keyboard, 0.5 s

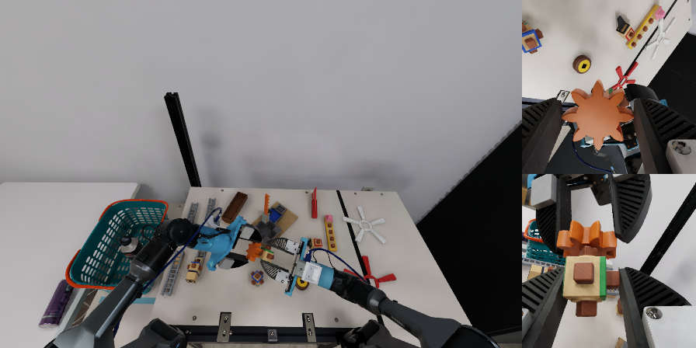R 36 627 282, -93 -1 37, 34 -43 84, 43. L -12 606 283, 69 70 18, 52 -65 55, 60. Camera 853, 2 71 70, 100 -3 0

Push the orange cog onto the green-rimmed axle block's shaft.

R> d1 x43 L> d2 r2 s2 i1 x41
